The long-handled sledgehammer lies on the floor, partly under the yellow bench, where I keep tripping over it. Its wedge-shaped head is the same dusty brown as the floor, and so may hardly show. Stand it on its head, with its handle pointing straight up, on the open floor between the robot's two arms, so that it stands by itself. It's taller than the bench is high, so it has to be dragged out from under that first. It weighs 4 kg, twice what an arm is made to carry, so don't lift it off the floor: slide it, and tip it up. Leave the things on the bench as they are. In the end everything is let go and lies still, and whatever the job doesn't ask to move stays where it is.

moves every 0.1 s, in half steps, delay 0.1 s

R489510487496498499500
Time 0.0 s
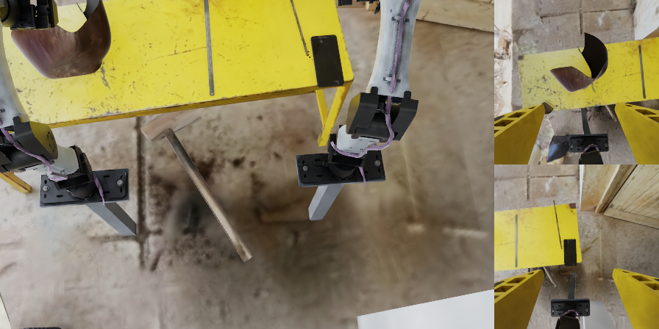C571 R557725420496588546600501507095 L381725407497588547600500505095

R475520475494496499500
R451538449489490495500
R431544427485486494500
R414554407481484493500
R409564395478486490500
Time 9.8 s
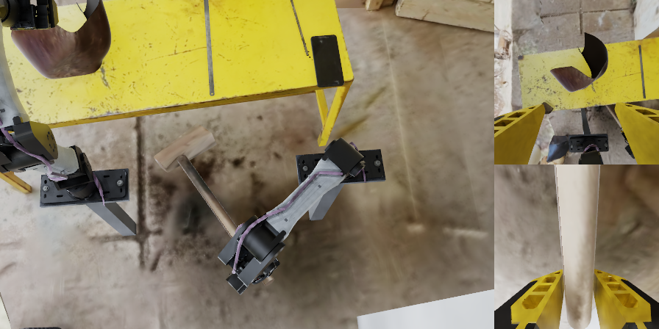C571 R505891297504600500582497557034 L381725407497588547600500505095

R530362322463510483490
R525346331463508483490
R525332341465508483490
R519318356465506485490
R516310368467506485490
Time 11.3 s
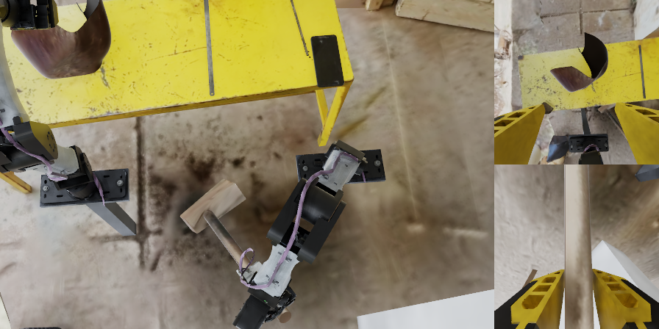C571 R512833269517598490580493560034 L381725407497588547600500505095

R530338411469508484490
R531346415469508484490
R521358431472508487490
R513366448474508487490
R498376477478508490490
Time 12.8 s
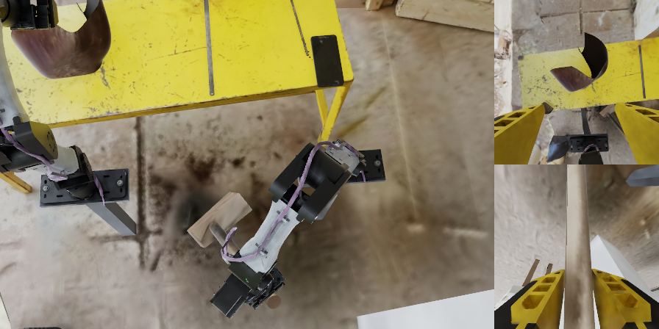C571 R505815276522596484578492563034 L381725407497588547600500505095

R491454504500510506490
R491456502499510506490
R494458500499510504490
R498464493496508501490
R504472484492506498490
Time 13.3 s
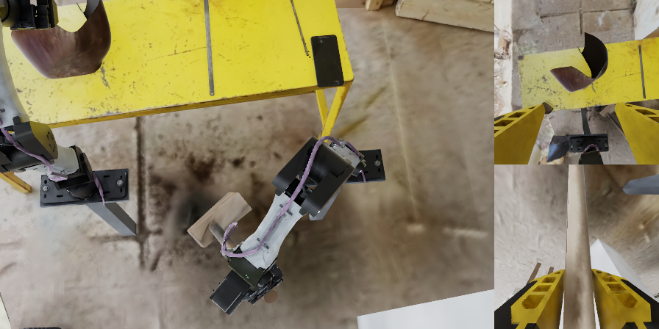C571 R502812279517598488579494561034 L381725407497588547600500505095

R507480479491506496490
R512482476489504493490
R513484474489504493490
R513484474489504493490
R513484474489504493490
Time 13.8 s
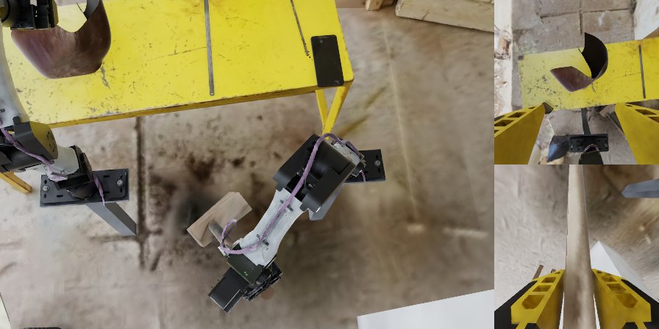C571 R502811280515598489580494560034 L381725407497588547600500505095

R506482483489502493490
R500480492489502493490
R485476511491502494490
R473474526493500494490
R459470548497496495490
R447470565499492498490
R436468577504490501490
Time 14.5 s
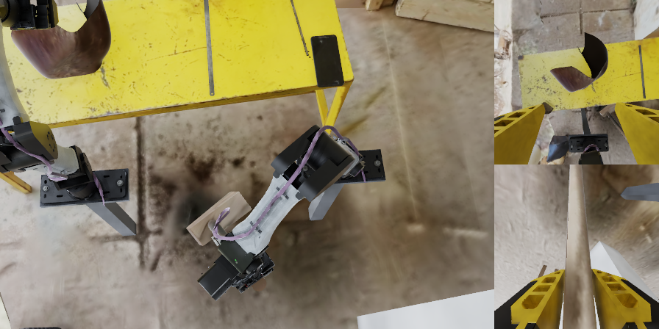C571 R495807287515598487582495557034 L381725407497588547600500505095

R428468583510488502490
R424472588513484505490
R424474590515480506490
R423478592517478506490
R422484592517474508490
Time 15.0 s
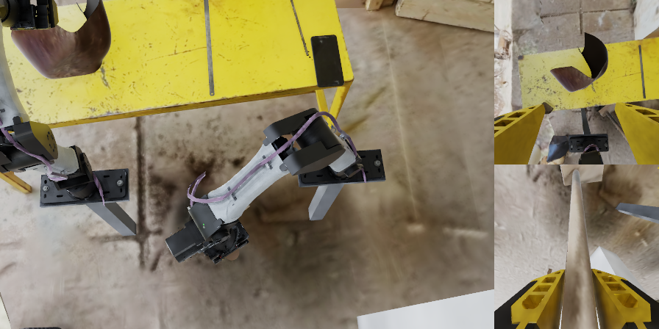C571 R482800301513599489584495555034 L381725407497588547600500505095

R420490589515472506490
R417496586513470505490
R413502584513470505490
R409506585515468508490
R409510583516468510490
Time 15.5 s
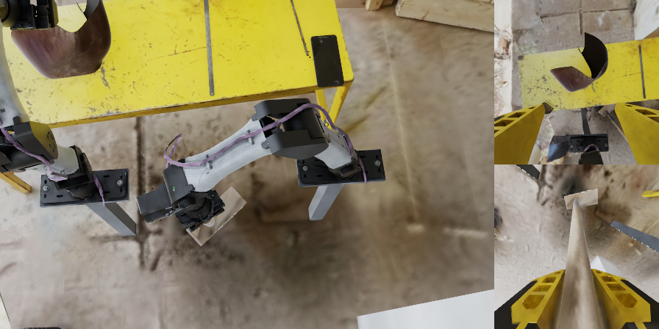C571 R467795320512599495583493556033 L381725407497588547600500505095

R410512579516468512490
R419516569516468512490
R424518557516468512490
R435518546516470512490
R441518539515470514490
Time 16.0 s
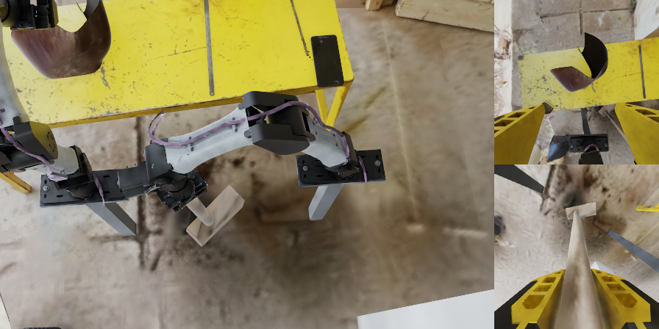C571 R459795329512599497581492558034 L381725407497588547600500505095

R449518533513472514490
R452518529513472514490
R452518527513472514490
R452518527513472514490
R452518529513472514490
R452518529513474514490
R454518528513474514490
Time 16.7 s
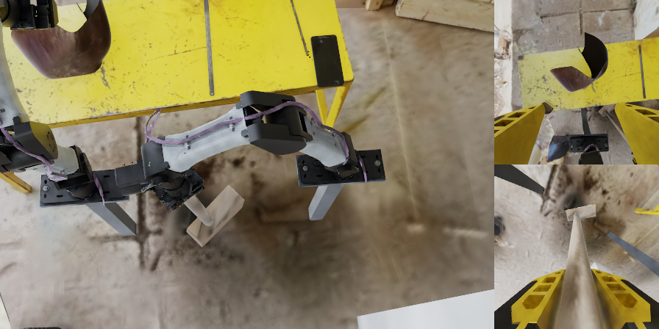C571 R458795329512599498580492559034 L381725407497588547600500505095

R458516527513476514490
R462516528513478514490
R467516525511480513490
R470516519509484513490
R473516516508486510490
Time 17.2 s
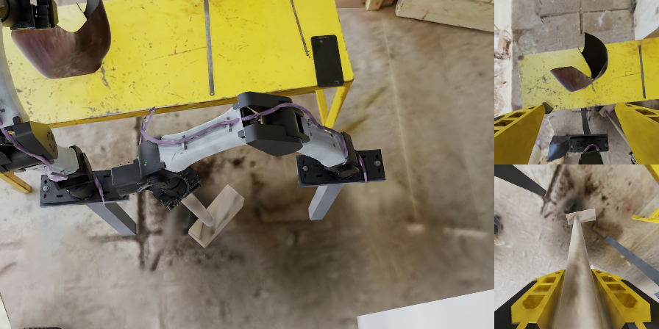C571 R456795331511599501577491563034 L381725407497588547600500505095

R474518514506488510490
R476518513506490510490
R477518511504490509490
R479518509504490509490
R479518509504492509490
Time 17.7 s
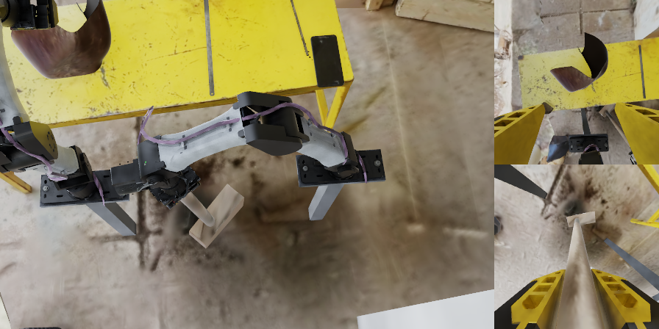C571 R456794332510599503576491564034 L381725407497588547600500505095

R480518507502492509490
R480518507502492507490
R497518495501494504490
R515518481500498502490
R520518476500500500490
R527518474
R523518481499500498527
R521516489497500497527
R520514493495502497524
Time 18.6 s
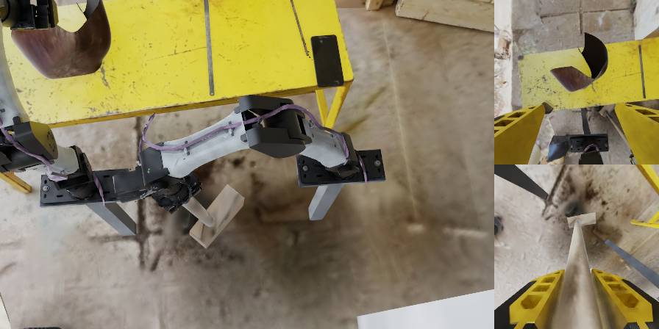C571 R454795331504600506576493564059 L381725407497588547600500505095

R537516482491502487500
R546520472490500483500
R553524470488500481500
R548520473488502483535
R537510474487502484535
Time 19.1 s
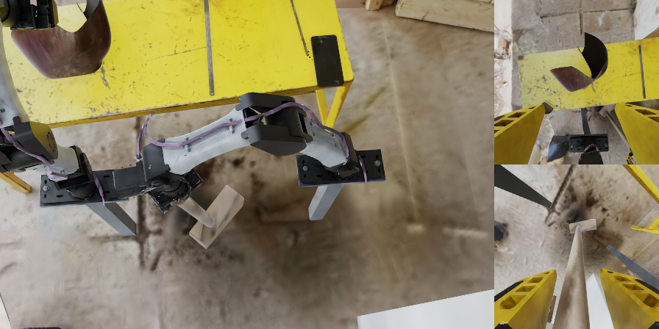C571 R455796333504600507577492564067 L381725407497588547600500505095

R522492477490502491519
R513480483493502494500
R510454486
R507432487
R509396488
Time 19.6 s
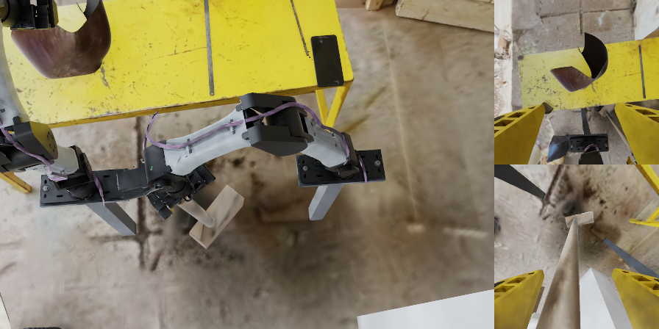C571 R458793331509599504577490564094 L381725407497588547600500505095

R515374489
R545370493
R573378497498500493500
R591406500499500489500
R587428499499500489500
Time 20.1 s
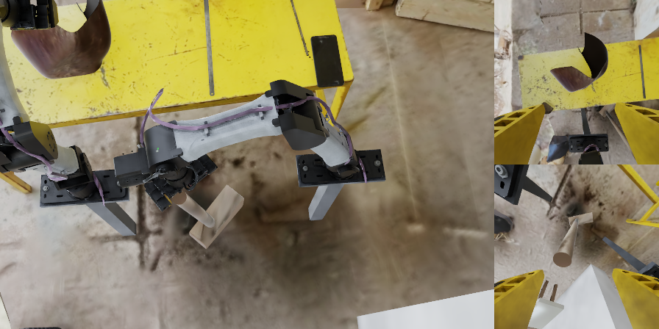C571 R461771331504600503577495564094 L381725407497588547600500505095

R571460497499502487500
R557480496499502487500
R536496495499502489500
R524502494498502491500
R514504493498502493500
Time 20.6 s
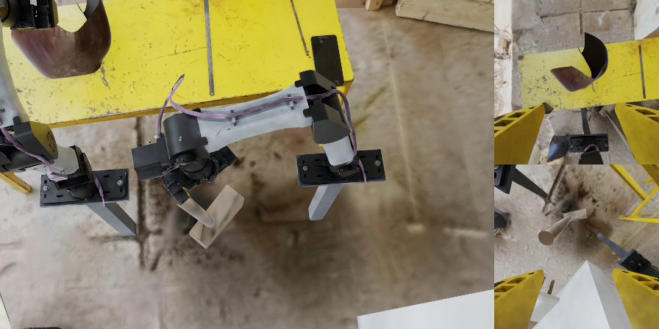C571 R471762331506600504577493564094 L381725407497588547600500505095

R510504492498500493500
R510504492497500495500
R510504492497500495500
R508504494
R505502495
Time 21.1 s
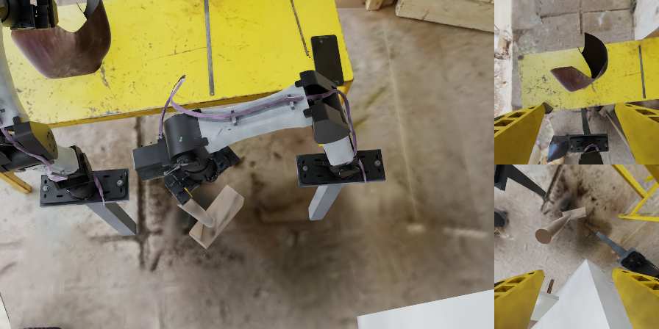C571 R472763331508600503577492564094 L381725407497588547600500505095

hold
hold
hold
hold
hold
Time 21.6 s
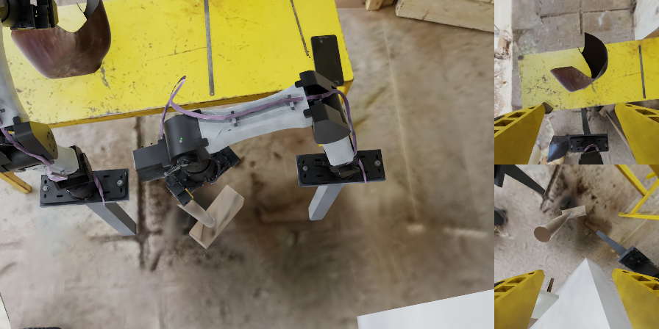C571 R473763330509600502577492564094 L381725407497588547600500505095

hold
hold
hold
hold
hold
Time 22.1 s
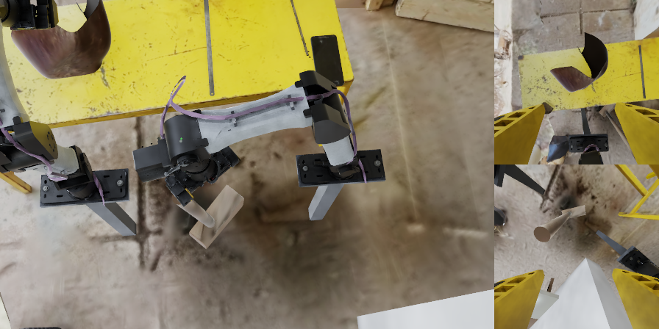C571 R473763330509600502577492564094 L381725407497588547600500505095

hold
hold
hold
hold
hold
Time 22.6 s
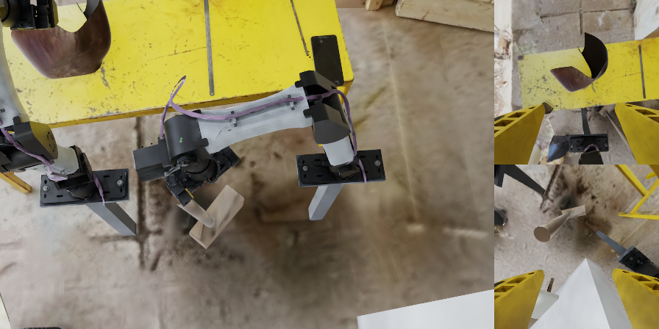C571 R473763330509600502577492564094 L381725407497588547600500505095

done
